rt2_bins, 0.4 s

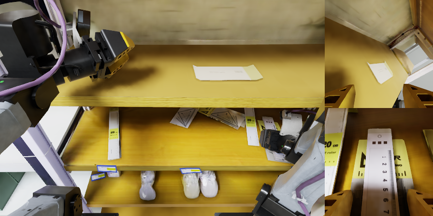R 277 -376 21, 82 -14 -56, -18 -98 -1, 53. L 247 89 349, 60 -80 -1, -50 -39 77, 45. Camera -155 6 526, 76 1 -65, 0 -100 -1

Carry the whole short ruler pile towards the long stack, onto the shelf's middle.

0 128 128 125 128 128 128 106 128 128 128 128 128 128 130
